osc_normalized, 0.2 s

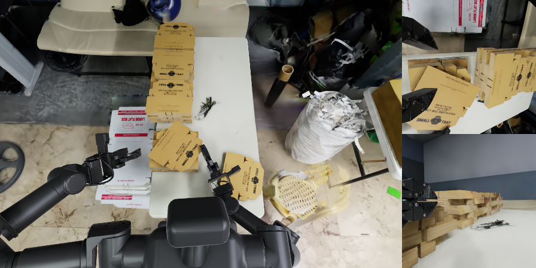R 465 -21 113, 91 42 -4, -4 -1 -100, 5. L 396 301 245, 58 -32 -75, -12 -94 32, 71. Camera 60 -12 1241, 39 0 -92, 2 -100 1

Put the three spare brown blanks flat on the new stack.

[0.002, -0.002, -0.021, 0.000, 0.000, 0.000, 1.00, 0.000, 0.000, 0.000, 0.000, 0.000, 0.000, -0.30]
